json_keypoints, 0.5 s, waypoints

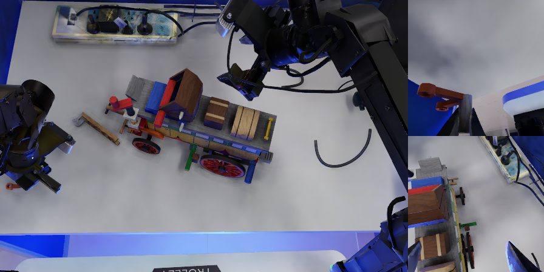R 375 -92 277, 31 56 -77, 87 -49 -1, 86. L 217 307 79, -24 23 -94, -62 -79 -4, 12. Camera -4 10 856, 38 -7 -92, -4 -100 6
{"right": {"points": [338.1, -159.1, 368.9, 329.2, -65.6, 277.5, 421.2, -117.6, 276.3]}, "left": {"points": [246.3, 279.5, 192.0, 207.2, 294.9, 78.5, 226.9, 320.1, 79.6]}}

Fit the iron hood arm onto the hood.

{"right": {"points": [338.2, -158.7, 368.8, 329.1, -65.0, 277.4, 421.4, -117.3, 276.2]}, "left": {"points": [187.0, 181.2, 248.2, 211.8, 164.4, 131.5, 221.4, 181.9, 132.8]}}
